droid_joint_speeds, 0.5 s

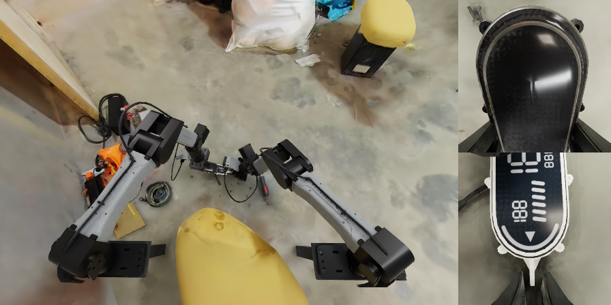R joints 31 203 125 13 -26 -41, 356 -5 14, 8 57 -82, 98 -20 -4, 15. L joints -22 185 114 -20 9 -100, 371 132 75, -9 -14 -99, 98 -21 -6, 51. Camera 50 2 997, 39 1 -92, 1 -100 0

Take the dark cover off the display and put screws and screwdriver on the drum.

[0.00, 0.01, 0.00, 0.01, -0.02, 0.00, 0.91, 0.23, -0.21, -0.40, 0.14, 0.00, 0.39, 0.54]
